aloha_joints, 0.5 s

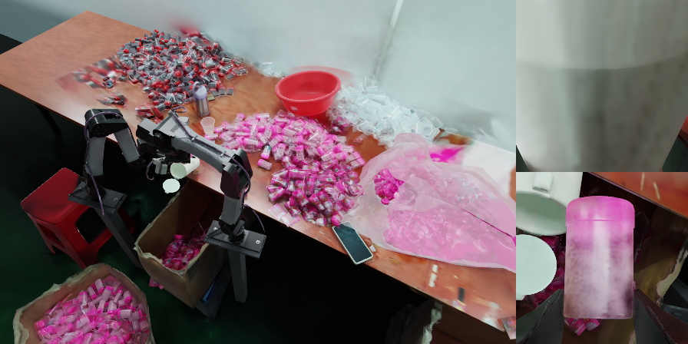R joints 81 81 92 -87 36 63, 113 -80 257, 61 11 -79, 22 -98 3, 37. L joints -39 114 24 82 49 59, 237 -17 66, 3 -100 -9, -60 5 -79, 63. Camera -550 -580 1155, 60 19 -78, 31 -95 0
[-0.684, 1.990, 0.423, 1.439, 0.851, 1.022, 0.72, 1.410, 1.415, 1.611, -1.510, 0.621, 1.092, 0.42]

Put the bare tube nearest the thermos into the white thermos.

[-0.684, 1.990, 0.423, 1.439, 0.851, 1.022, 0.26, 1.391, 1.657, 1.672, -1.489, 0.396, 1.303, 0.35]
